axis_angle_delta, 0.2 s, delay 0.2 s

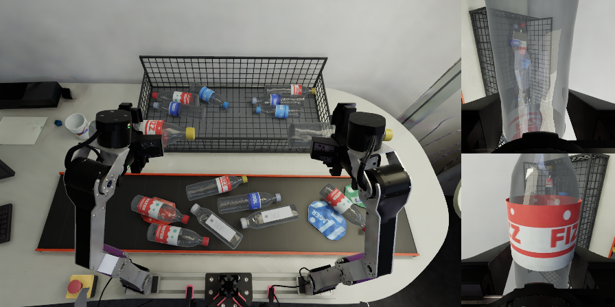R 353 -246 489, 81 1 -58, -58 -1 -81, 64. L 353 221 487, 81 0 -58, 58 0 81, 64. Camera 2 2 1048, 45 0 -90, 1 -100 1

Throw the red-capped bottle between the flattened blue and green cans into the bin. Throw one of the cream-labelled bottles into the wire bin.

right position: 5.1 -0.7 2.2; rotation: 0.06 -0.99 -0.15 9.1; gripper: 8.1
left position: 5.0 -0.2 2.2; rotation: 0.02 -1.00 -0.08 9.3; gripper: 7.6
